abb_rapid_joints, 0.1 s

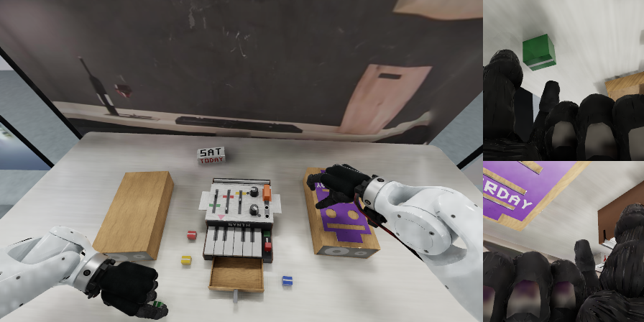R joints -89 -45 76 -107 -50 -10 25, 457 -215 147, -2 50 -87, -100 -6 -1, 39, tips -11 -116 186, -13 -172 185, -4 -125 121, 9 -128 111, 20 -126 100. L joints 68 -27 -27 -87 112 -45 63, 223 202 35, -47 -13 -87, 12 -99 9, 37, tips -2 117 188, -5 170 186, 1 124 124, 13 124 111, 23 124 101. Camera 162 -14 613, 67 1 -74, 1 -100 -1
T_ROB_R: MoveAbsJ [-89.0,-44.5,76.3,-106.8,-49.7,-10.1,25.2], vmax, fine, tool0;
T_ROB_R: g_MoveTo 39.4;
T_ROB_R: Set_thumb [-10.8,-116.1,186.1];
T_ROB_R: Set_index [-13.4,-171.5,185.4];
T_ROB_R: Set_middle [-3.8,-125.1,120.8];
T_ROB_R: Set_ring [8.8,-127.5,110.6];
T_ROB_R: Set_little [19.9,-125.6,100.4];
T_ROB_L: MoveAbsJ [67.6,-27.2,-27.2,-87.2,112.0,-44.9,62.9], vmax, fine, tool0;
T_ROB_L: g_MoveTo 36.9;
T_ROB_L: Set_thumb [-1.8,117.1,188.0];
T_ROB_L: Set_index [-5.2,170.2,185.9];
T_ROB_L: Set_middle [1.1,124.5,124.0];
T_ROB_L: Set_ring [12.8,124.4,111.0];
T_ROB_L: Set_little [23.3,123.9,101.3];

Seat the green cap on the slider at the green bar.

T_ROB_R: MoveAbsJ [-90.7,-40.3,77.8,-108.6,-50.6,-11.5,26.2], vmax, fine, tool0;
T_ROB_R: g_MoveTo 35.8;
T_ROB_R: Set_thumb [-10.0,-117.0,185.8];
T_ROB_L: MoveAbsJ [60.8,-29.3,-23.1,-88.8,124.8,-46.0,68.4], vmax, fine, tool0;
T_ROB_L: g_MoveTo 35.0;
T_ROB_L: Set_thumb [-1.2,117.7,187.7];
T_ROB_L: Set_index [-4.8,169.6,185.7];
